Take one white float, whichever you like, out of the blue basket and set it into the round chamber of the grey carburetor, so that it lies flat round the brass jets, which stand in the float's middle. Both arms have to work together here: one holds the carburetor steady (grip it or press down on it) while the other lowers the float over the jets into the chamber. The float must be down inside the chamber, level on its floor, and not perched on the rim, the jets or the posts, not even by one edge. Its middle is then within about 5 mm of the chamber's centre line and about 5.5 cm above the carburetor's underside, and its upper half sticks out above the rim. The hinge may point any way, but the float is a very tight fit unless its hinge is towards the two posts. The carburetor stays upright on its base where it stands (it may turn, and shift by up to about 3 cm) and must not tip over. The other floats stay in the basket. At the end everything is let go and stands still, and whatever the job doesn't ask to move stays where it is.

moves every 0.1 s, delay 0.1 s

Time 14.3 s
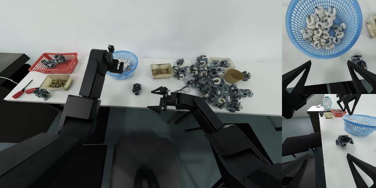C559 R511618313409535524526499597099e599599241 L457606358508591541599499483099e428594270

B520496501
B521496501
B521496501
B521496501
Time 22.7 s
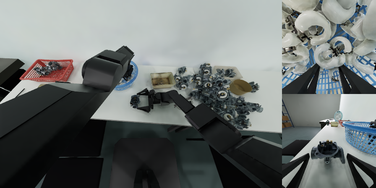C559 R493630314401511497497499600099e585596265 L473637367501600500540500592048e459557306

hold
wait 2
R500500500500501500494 L500500500500500500494
R500500500500500500494 L500500500500500500494
R500499499500500501488 L500500500500500500488
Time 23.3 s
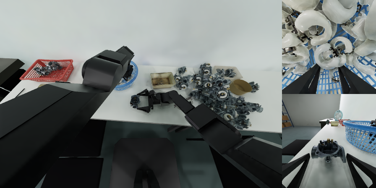C559 R493631314401512497497499600095e585596264 L473637367501600500540500592044e459557306

R500498502500500501488 L500500500500500500488
R500499501500500500488 L500499500500500500488
R500499502500500500488 L499499500500499500494
R500499501501500500488 L499498502501500501494
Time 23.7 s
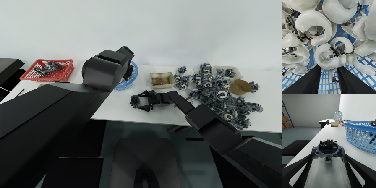C559 R493631314401511497497499600080e585596264 L473637367501600500540500592040e459557306

R500500501500500500494 L500498502501500500494
R500499501500500500494 L501498503501500500504
R500500501500500500494 Le500498501
R500500500500500500504 L500501496
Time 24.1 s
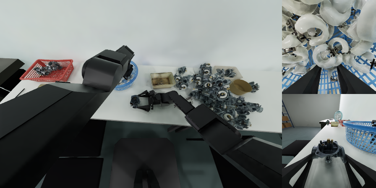C559 R493631314401511497497499600080e585596264 L473637368500600501540499592040e459557306

hold
L501499504
hold
L501502495
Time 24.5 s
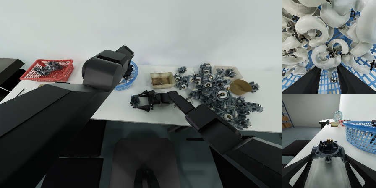C559 R493631314401511497497499600080e585596264 L472637368500600501540499592040e459557306

hold
hold
hold
L500491500
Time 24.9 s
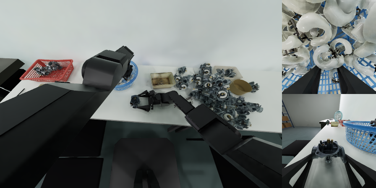C559 R493631314401511497497499600080e585596264 L473637368500600500539500592040e459557306

L499482500
L500476509505502501500
L495475508504502502500
L492468505505508502500
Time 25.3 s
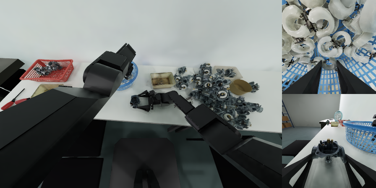C559 R493631314401511497497499600080e585596264 L474631366502600497539502592040e457561304

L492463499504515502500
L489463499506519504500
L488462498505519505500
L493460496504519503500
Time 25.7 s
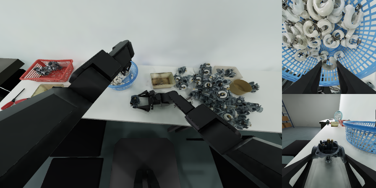C559 R493631314401511497497499600080e585596264 L472619363503600496553502585040e446560304

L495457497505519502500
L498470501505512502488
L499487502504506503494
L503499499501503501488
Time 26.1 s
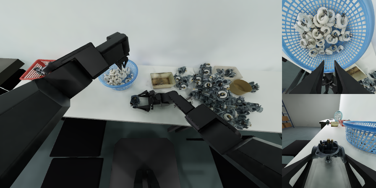C559 R493631314401511497497499600080e585596264 L469606362501600500567500574025e434552305

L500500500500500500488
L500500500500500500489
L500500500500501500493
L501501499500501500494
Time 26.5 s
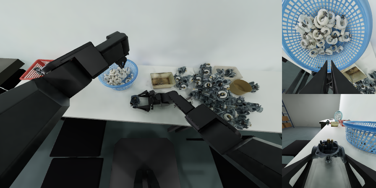C559 R493631314401511497497499600080e585596264 L468606363501600500567500574007e434551305

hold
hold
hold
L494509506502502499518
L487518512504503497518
